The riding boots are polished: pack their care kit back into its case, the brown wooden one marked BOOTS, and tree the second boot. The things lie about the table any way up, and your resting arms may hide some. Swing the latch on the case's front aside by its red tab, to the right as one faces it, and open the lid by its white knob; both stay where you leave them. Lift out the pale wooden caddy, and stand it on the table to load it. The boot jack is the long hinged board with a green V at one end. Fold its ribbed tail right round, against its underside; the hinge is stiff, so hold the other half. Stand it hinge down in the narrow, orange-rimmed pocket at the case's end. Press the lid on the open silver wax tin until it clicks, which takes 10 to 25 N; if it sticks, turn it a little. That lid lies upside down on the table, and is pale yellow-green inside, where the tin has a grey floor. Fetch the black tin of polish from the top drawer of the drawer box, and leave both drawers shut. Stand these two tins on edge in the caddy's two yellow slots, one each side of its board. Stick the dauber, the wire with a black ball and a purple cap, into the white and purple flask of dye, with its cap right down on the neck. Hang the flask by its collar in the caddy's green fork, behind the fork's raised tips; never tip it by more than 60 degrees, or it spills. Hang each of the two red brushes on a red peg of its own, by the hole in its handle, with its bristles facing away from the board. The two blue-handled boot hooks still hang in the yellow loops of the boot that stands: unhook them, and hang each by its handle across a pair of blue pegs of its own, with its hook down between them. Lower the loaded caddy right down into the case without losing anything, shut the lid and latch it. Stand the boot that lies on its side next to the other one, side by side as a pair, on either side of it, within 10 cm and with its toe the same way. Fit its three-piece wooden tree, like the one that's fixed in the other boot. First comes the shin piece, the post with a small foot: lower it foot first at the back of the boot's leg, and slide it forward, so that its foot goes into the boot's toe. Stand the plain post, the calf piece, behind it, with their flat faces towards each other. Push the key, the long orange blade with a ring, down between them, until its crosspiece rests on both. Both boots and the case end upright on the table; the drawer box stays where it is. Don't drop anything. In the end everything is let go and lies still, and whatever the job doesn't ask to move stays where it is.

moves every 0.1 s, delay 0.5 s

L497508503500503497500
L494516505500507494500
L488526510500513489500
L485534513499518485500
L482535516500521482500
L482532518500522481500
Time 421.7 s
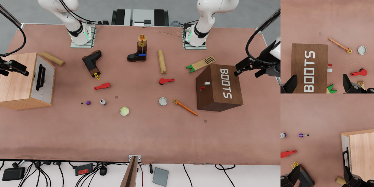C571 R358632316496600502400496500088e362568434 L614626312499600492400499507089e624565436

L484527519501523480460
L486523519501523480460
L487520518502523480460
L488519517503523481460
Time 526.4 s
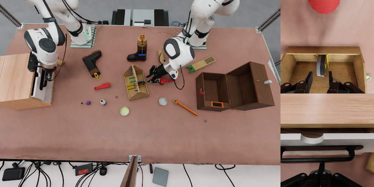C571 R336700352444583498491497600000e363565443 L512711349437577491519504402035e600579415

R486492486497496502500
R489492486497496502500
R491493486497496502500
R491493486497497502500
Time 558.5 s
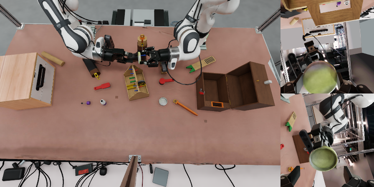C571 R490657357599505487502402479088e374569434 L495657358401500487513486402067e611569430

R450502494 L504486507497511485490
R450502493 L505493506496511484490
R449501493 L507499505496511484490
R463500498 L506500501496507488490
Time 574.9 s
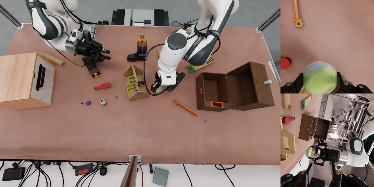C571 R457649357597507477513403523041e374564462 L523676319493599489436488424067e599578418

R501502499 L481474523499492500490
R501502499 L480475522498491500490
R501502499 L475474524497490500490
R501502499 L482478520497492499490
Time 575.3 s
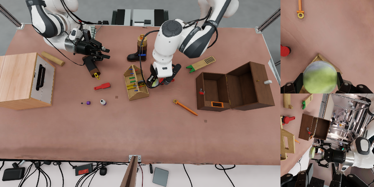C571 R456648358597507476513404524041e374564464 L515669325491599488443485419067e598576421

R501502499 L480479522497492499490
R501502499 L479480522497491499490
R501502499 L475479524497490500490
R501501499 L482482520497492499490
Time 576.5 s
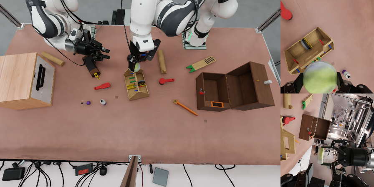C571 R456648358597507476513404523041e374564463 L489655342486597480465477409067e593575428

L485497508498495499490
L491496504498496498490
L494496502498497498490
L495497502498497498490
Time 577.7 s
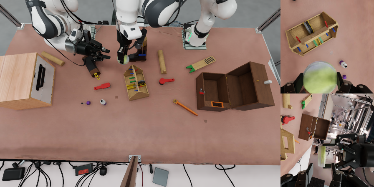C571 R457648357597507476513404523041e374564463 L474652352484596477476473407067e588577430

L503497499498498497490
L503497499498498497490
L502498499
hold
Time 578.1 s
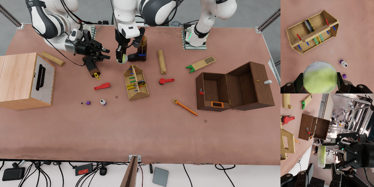C571 R457648357597507476513404523041e374564463 L472652353484596476477473406067e587578430

hold
hold
hold
hold
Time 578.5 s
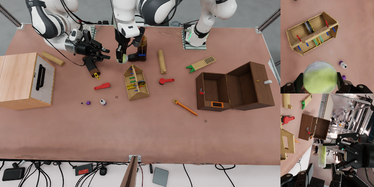C571 R457648357597507476513404523041e374564463 L472652353486596475478473406067e586578430

hold
hold
hold
R508502498499500499500
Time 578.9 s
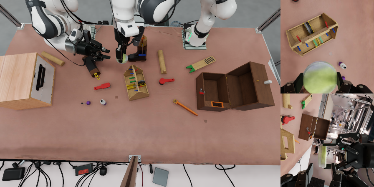C571 R457648357597507476513404523041e374564463 L472652353487596474478472406067e586578430

R517504496
R525505494499499498500
R528506492
R527505490499500497500
R524505490499501497500
R519503491499502497500
R516502493500502497500
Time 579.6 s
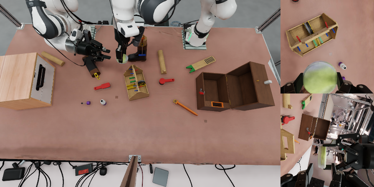C571 R458648357597507477513404524041e374564461 L473652353487596474478472406067e586579430

R515501494
R515500495
R515500495
R514500496
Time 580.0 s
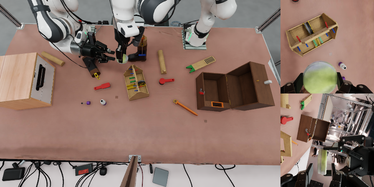C571 R464650356597506479512404525041e373564456 L473652353487596474478472406067e586579430

R511500496
R508499497
R507499497
R506499498
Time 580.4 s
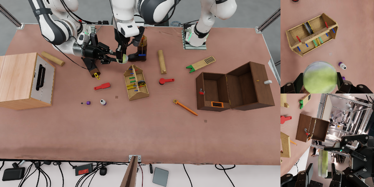C571 R467650355598505478511404525041e373565452 L473652353487596474478472406067e586579430

R506500498
R505500499
R503500499
hold
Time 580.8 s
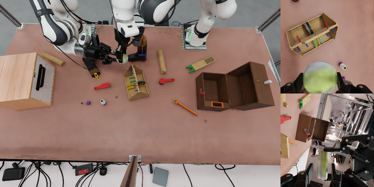C571 R469650354598505479510404525041e373565451 L473652353487596474478472406067e586579430

hold
hold
R499500500500500500460
R499500500500500500460
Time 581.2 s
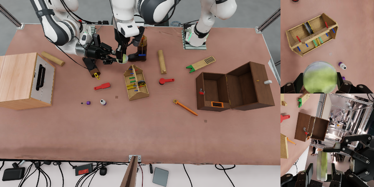C571 R470650354597504477510404525041e373565451 L473652353487596474478472406067e586579430

R499500500500500500460
R499500500500500500476
R499500500500500500478
R499500500500500500478
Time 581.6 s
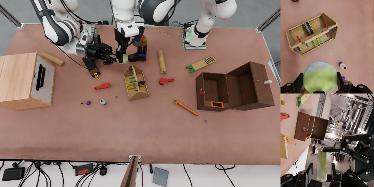C571 R470650354597504477510404525040e373565450 L473652353487596474478472406067e586579430

R499500500500500500478
hold
hold
hold
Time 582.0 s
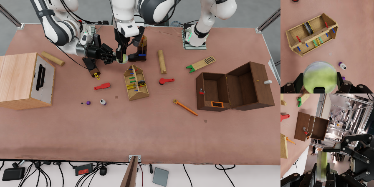C571 R470650354597504477510404525021e373565450 L473652353487596474478472406067e586579430

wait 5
L500499501500500501520
L500499501500500501520
L500499501500500501520
L500500501500500500514
L501502501
L501504501
L501504501
L501503501
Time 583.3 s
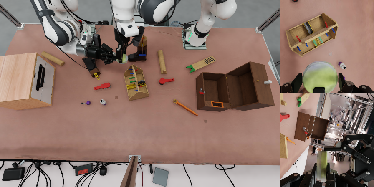C571 R470650354597504477510404525021e373565450 L472651353487596474478472407079e586579430

hold
hold
hold
hold
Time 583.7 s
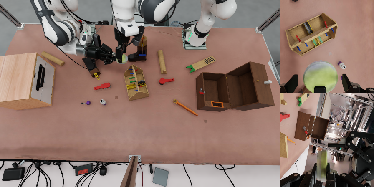C571 R470650353597504477510404525021e373565450 L472651353487596474478472407087e586578430

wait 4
L501489503
L502477506
L504464510
L507454513
L507459512
R499506498496498502490 L506465511
R497513496493497505490 L505471510
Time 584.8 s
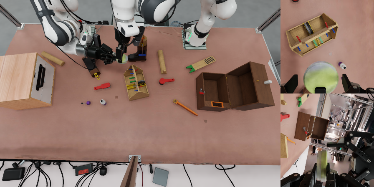C571 R470650354597504477510404525021e373565450 L473651353487596474478472407087e586578430

R494522491487494509490 L502483507
R491529485483493511490 L500490505
R489529478480492513490 L500497503
R489527474479491513490 L499499502
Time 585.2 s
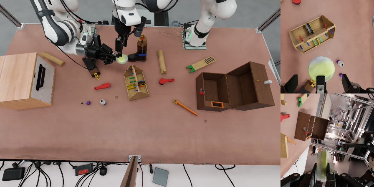C571 R470650354597504477510404525021e373565450 L474639355486595473479470407087e589576432

R489524473478490513490 L499500502
R489522474478490513490 L499499502
R489520475478489512490 L498499502
R489519477478488512490 L497500501
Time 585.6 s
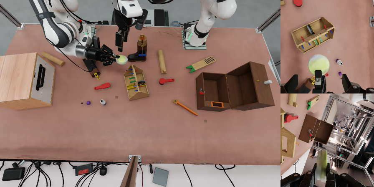C571 R468656355598510482516409538021e372565447 L475634357486595473479470407087e590575434

R489518477478487512490 L497501500
R489519477477487511490 L496502500
R490519477477486511490 L497503500
R491520478478486510490 L497502500
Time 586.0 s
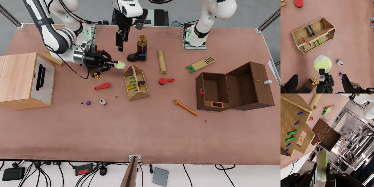C571 R465663350597520489522422558021e370567439 L476634357487595473479471407087e590575434

R492521478478485510490
R493522478478484509490
R494524479479484509490
R495526479479483508490
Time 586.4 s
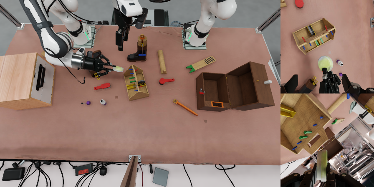C571 R461669347595530497521440577021e369568433 L476633358488596473479471407087e590575434

R498529480479482507490
R501532480479482507490
R506539482480481507490
R511545483480481507490
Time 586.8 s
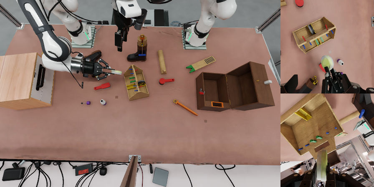C571 R459674344592539504514458589021e368570428 L475634357487596474478472406087e589575433

R516549486483484505490
R520551487487487504490
R521552489489489503490
R516539489492493502490
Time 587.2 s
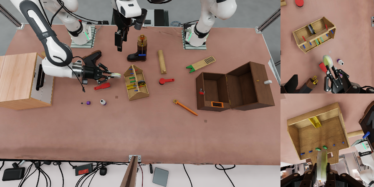C571 R456682342587549512497480598021e366574420 L475634357487596474478472406087e589575433

R523534491495496501490
R528530493496498501490
R525523494497499502490
R529517496497499501490
